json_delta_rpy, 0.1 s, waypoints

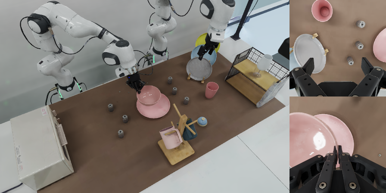R 448 -36 153, 22 13 -97, -80 -54 -26, 6. L 528 376 319, -8 -6 -100, 14 -99 5, 87. Camera 1169 -395 1100, -55 31 -78, 49 87 0

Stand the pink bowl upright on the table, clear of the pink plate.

{"right": {"position": {"x": -11.9, "y": -56.3, "z": 2.2}, "rotation": {"roll": 0.7, "pitch": 0.5, "yaw": -0.6}, "grip": 0.00}}
